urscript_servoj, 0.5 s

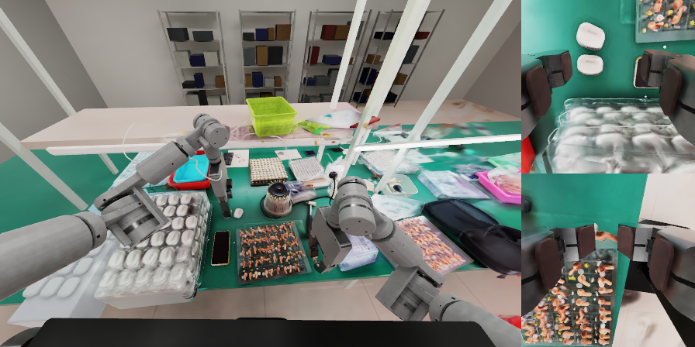R joints 135 -90 39 107 46 -130 -27, 361 -230 65, 0 -1 -100, -99 -15 1, 28. L joints -147 -98 140 -68 -39 107 31, 601 167 136, 4 -5 -100, -100 -7 -4, 102. Torso joints 330. Base. Camera 60 -1 818, 76 1 -65, 1 -100 0
servoj([2.3616, -1.5682, 0.6841, 1.8735, 0.7961, -2.2691, -0.4683]) # right
rq_move(183) # right
servoj([-2.5631, -1.7049, 2.4445, -1.1880, -0.6884, 1.8624, 0.5348]) # left
rq_move(1) # left
set_torso([0.330])
set_base([0.000, 0.000, 0.0000])

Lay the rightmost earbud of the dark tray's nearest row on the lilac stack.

servoj([2.3986, -1.5306, 0.7604, 1.8835, 0.8536, -2.3082, -0.5198]) # right
rq_move(184) # right
set_base([0.000, 0.000, 0.0003])
